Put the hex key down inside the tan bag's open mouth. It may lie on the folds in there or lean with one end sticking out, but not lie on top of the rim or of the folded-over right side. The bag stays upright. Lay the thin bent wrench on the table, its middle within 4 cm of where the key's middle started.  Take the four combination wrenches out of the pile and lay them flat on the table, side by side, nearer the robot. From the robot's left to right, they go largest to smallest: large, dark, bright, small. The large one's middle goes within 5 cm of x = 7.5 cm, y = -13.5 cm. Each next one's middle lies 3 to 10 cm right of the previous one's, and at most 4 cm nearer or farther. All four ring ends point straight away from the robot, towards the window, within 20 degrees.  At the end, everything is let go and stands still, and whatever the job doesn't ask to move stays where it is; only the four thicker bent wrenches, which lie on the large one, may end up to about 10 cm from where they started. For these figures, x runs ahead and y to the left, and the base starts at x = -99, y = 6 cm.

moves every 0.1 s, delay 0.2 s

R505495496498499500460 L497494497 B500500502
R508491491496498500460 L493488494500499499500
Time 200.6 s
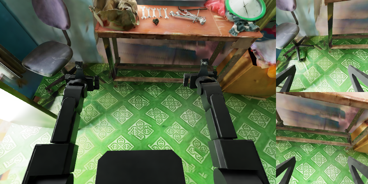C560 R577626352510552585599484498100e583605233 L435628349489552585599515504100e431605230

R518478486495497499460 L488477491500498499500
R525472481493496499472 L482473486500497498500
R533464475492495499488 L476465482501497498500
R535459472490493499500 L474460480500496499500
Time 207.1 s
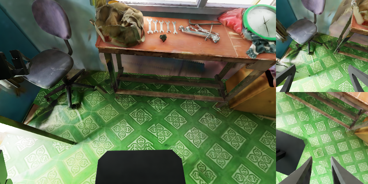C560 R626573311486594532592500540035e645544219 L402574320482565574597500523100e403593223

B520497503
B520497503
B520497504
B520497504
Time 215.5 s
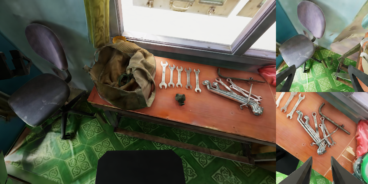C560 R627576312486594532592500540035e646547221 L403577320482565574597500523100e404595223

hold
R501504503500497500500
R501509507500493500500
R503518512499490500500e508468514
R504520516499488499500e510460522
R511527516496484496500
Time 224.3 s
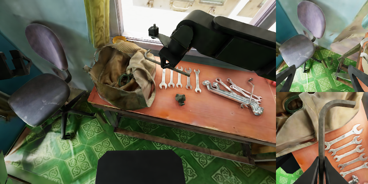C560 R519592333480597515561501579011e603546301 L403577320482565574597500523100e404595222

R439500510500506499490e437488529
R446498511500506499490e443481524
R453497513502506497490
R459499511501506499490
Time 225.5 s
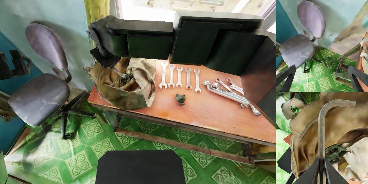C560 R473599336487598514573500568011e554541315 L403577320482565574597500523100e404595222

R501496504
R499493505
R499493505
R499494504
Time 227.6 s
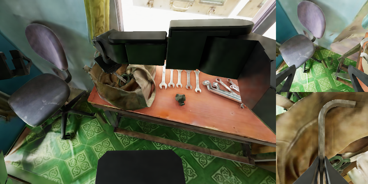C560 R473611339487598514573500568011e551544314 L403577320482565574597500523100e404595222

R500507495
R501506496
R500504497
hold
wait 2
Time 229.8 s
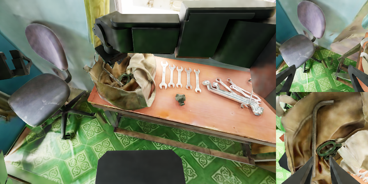C560 R482594336489599512579502561030e561535316 L403577320482565574597500523100e404595222

R562495487498511499500
R563496485498512500500
R562495485498512500500
R561497484498512500500e553491481
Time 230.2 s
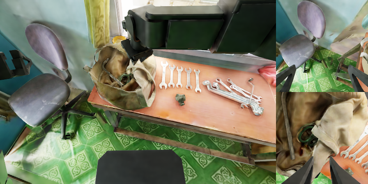C560 R508592336494599514590500543030e581531313 L403577320482565574597500523100e404595222

R561498485498513501500e552491478
R562497487499512500500
R564499488498513500500
R562502488498514500500
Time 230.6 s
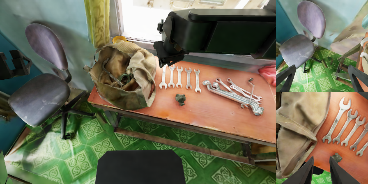C560 R534593333497599511597500523030e602529305 L403577320482565574597500523100e404595222

R562505488498514501500
R560509488498513501500
R562510489498514501500
R561511490498515501500
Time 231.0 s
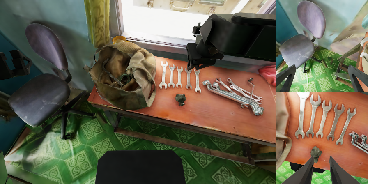C560 R561596331500600509600500501030e621529292 L403577320482565574597500523100e404595222

R563512492498516501500
R564513494498516501500
R567513495498517500500
R565513495498517500500
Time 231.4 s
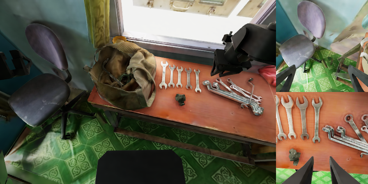C560 R586601327500600505598501482030e634530276 L403577320482565574597500523100e404595222

R564512496498517500500
R559511496498515500500e512503473
R555510497499514500500e509504478
R546513496500512500500
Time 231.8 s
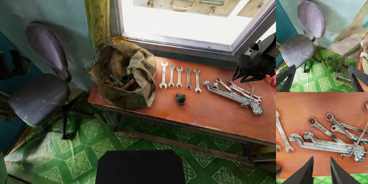C560 R610607326500600502592501462030e640529265 L403577320482565574597500523100e404595222

R543513496499510500500
R533514496499507500500
R528516496500506499500
R519513496500504500500
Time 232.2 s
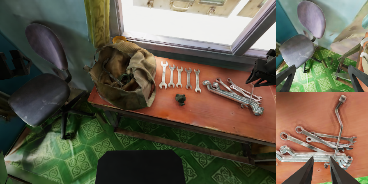C560 R626613325500600501587500450030e642531260 L403577320482565574597500523100e404595222

R515510497499503500500
R508503500
R502500500
R498499500
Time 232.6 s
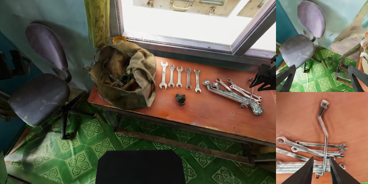C560 R632618324501600500585499447030e643532259 L403577320482565574597500523100e404595222

R497499500
R497499501
R497498501
R498498501
R498499500
hold
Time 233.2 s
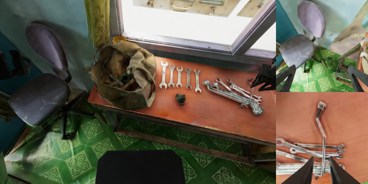C560 R632618324500600500585500447030e643532259 L403577320482565574597500523100e404595222

hold
R501503498500497500500
R502507496500495500500
R506510493500495499500
R508509493500495499500
R508511494499497499500
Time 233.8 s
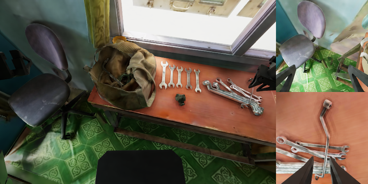C560 R631619324498600501588502452030e643532259 L403577320482565574597500523100e404595222

R509513495
R507514496
R505512497
R502509499
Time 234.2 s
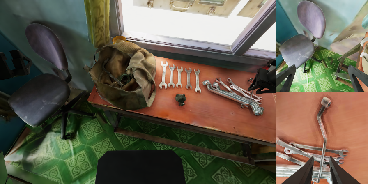C560 R633623322499600501589502454030e643533258 L403577320482565574597500523100e404595222

R500506499
R501504499
R501503499
R501503499
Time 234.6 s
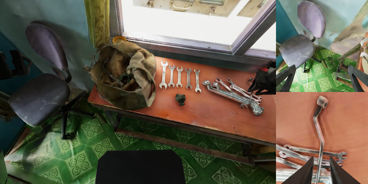C560 R633624322499600501589501454030e643534259 L403577320482565574597500523100e404595222

R501503499
R501502499
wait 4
R500500500500500500470
R500500500500500500470
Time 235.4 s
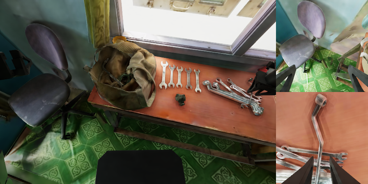C560 R634625322500600500589501454030e642534259 L403577320482565574597500523100e404595222

R500500500500500500485
hold
hold
hold
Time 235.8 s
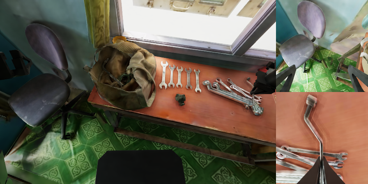C560 R634625322500600500589501454004e642534259 L403577320482565574597500523100e404595222

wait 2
R500492501
R500484501
R499473503501497500497
R498464507502494500497
R498469511503488500497
R496480513502483500497
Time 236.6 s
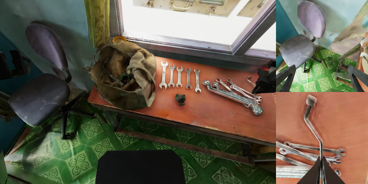C560 R634621322500600499590500456004e643533258 L403577320482565574597500523100e404595222

R495490511500482500497
R498492513501482500497
R501494515502482500497
R501496516501481500497
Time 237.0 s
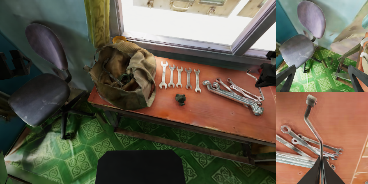C560 R632614326499600500599501483004e643530258 L403577320482565574597500523100e404595222

R500496519501476499497
R500496522502473499497
R500495521501475500497
R503496520501477499497
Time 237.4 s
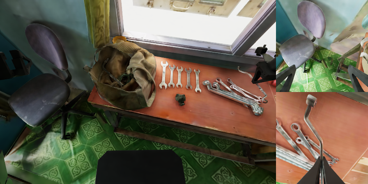C560 R630615332499600500598501522004e641530263 L403577320482565574597500523100e404595222

R504496520501479499497
R503496518501481500497
R503497518502482499497e491506515
R503499517502482499497e490506516
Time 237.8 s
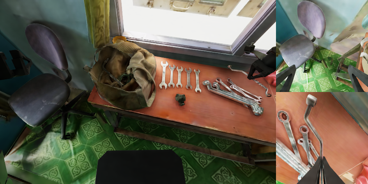C560 R629615337499600499584501555004e638532269 L403577320482565574597500523100e404595222

R499507518502486502497
R501515514500488500497
R503517509500494499497
R504516506
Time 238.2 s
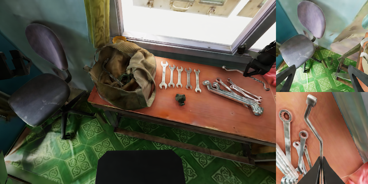C560 R628620342499600500566501575004e634535276 L403577320482565574597500523100e404595222

R505513501
R504512498
R502506498
hold
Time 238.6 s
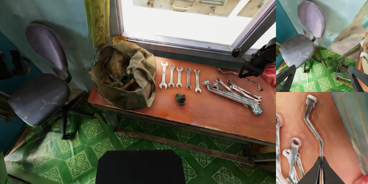C560 R628625344499600501566500575004e630537280 L403577320482565574597500523100e404595222

hold
hold
R500500500500500500531
R500500500500500500531
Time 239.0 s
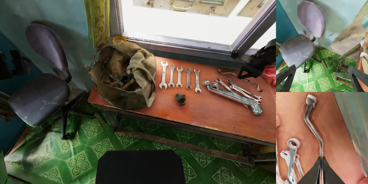C560 R629625344499600501566500575004e630538280 L403577320482565574597500523100e404595222

R500500500500500500522
hold
hold
hold
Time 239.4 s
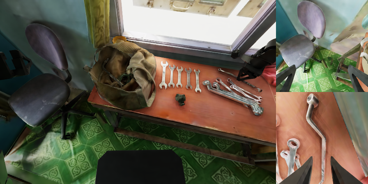C560 R629625344499600501566500575034e630538280 L403577320482565574597500523100e404595222

hold
R500493500
R500487500
R494477501503503502500
R488469501505506503500
R480472499508508505500
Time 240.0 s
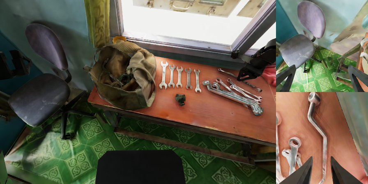C560 R628624343499600499569501573034e632537278 L403577320482565574597500523100e404595222

R471480500510510507500
R466491495508508508500
R468499491506507507500
R474502493506506505500
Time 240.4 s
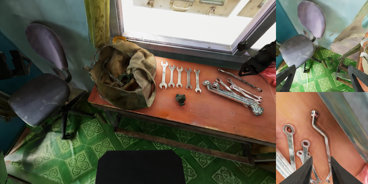C560 R622617343494599511581498559034e637534270 L403577320482565574597500523100e404595222

R478503495506505505500
R485506496503503504500
R492507497
R497502501
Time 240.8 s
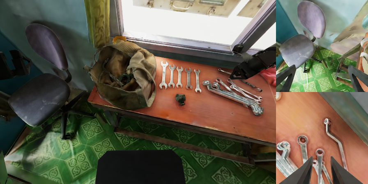C560 R614620340490598517586500552034e639536267 L403577320482565574597500523100e404595222

hold
R499497501
R499497501
R499497501
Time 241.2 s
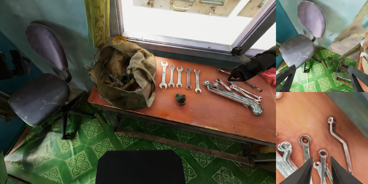C560 R614621340489598518586500551034e639537266 L403577320482565574597500523100e404595222

R499497501
R499498501
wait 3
R500504500
R501509501
R502513500
R503516500
R503514499
R504511499
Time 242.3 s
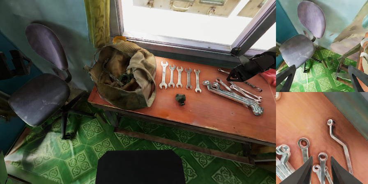C560 R614624341488597520586500551034e638538267 L403577320482565574597500523100e404595222

R504507499
R503505498
R502504498
R501504498
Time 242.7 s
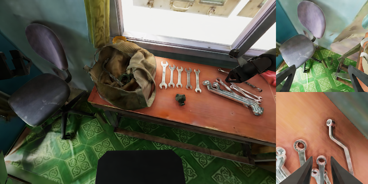C560 R614626342488597520586500551034e638539268 L403577320482565574597500523100e404595222

R502504498
R501504498
R501503499
hold
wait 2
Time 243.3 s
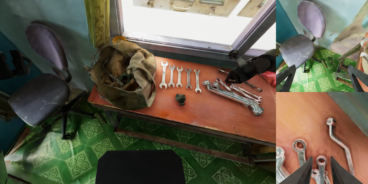C560 R614627341489598519586500551034e637539268 L403577320482565574597500523100e404595222

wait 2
R500500500500500500467
R500500500500500500467
R500500500500500500482
R500499500500500500482
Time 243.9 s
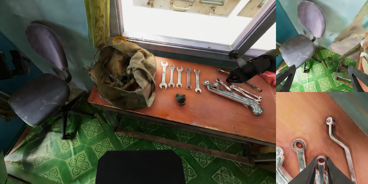C560 R615627341489598519586500551019e637539268 L403577320482565574597500523100e404595222

R500500500500500500482
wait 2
R498495503503500501490
R497491505505500503490
R496488505505500503490
R495488504505500503490
R494487505505500503490
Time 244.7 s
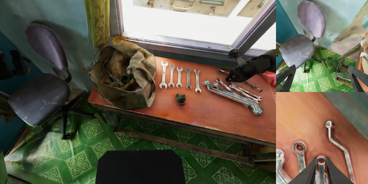C560 R614626343487597522586500551019e638539268 L403577320482565574597500523100e404595222

R496487505505500503490
R495487507505500504490
R494486508505500504490
R494486509506500503490
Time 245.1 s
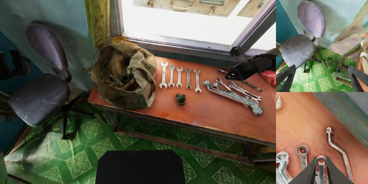C560 R612623345484595528586500551019e638539267 L403577320482565574597500523100e404595222

R493485510506500503490
R494488506504499503490
R497491503
R499492502
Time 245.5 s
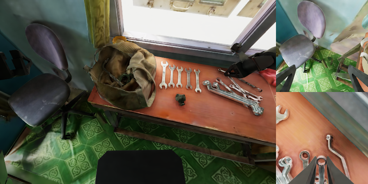C560 R610621347481592533586500551019e638538267 L403577320482565574597500523100e404595222

R500492502
R500493502
R500492502
R499494501
R499496501
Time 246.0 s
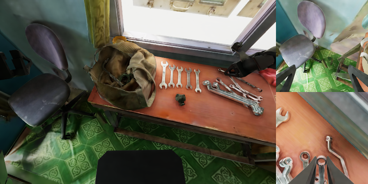C560 R611620348480592534586500551019e638538266 L403577320482565574597500523100e404595222

R498498501
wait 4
R500495499497502498490
R500490498494503497490
R493485495495506497490
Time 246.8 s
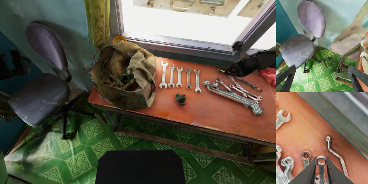C560 R610620347481593532587501550019e639538266 L403577320482565574597500523100e404595222

R490484491495511497490
R481490479496512499490
R477494475498513500490
R471500463496515501490
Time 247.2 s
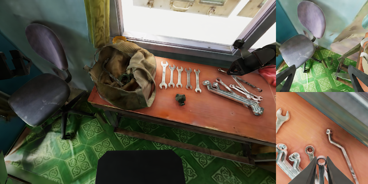C560 R609614344491596528594499533019e640536264 L403577320482565574597500523100e404595222

R468503457496518501490
R465501459497517501490
R465499462497515501490
R469502468497514501490
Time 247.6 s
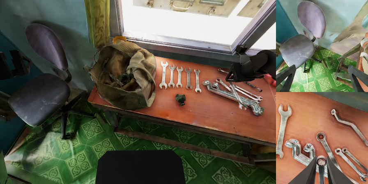C560 R601615329500597525600499502019e641538261 L403577320482565574597500523100e404595222

R471505471498512502490e495521501
R475517480498507503490e493526501
R482526486499503502490
R493527494
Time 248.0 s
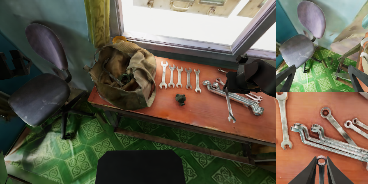C560 R593617318504598521598500482019e640543260 L403577320482565574597500523100e404595222

R498525497
R503521501
R504518500
R502511500
